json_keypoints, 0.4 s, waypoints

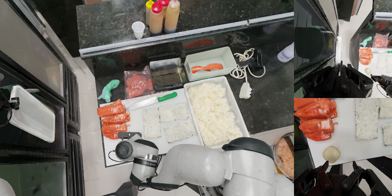R 268 129 87, 1 0 -100, -24 -97 0, 89. L 535 525 453, 15 0 -99, 0 -100 0, 5. Camera 216 50 1144, 31 -8 -95, -24 -97 0
{"right": {"points": [266.3, 129.4, 207.1, 281.3, 182.3, 87.2, 254.7, 76.4, 86.9]}, "left": {"points": [516.9, 525.3, 571.4, 535.4, 513.1, 452.8, 535.5, 537.6, 452.9]}}

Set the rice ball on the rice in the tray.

{"right": {"points": [295.6, 173.6, 196.8, 303.6, 227.0, 76.6, 287.5, 119.2, 77.0]}, "left": {"points": [516.9, 525.2, 571.4, 535.4, 515.1, 452.9, 535.5, 535.5, 452.9]}}
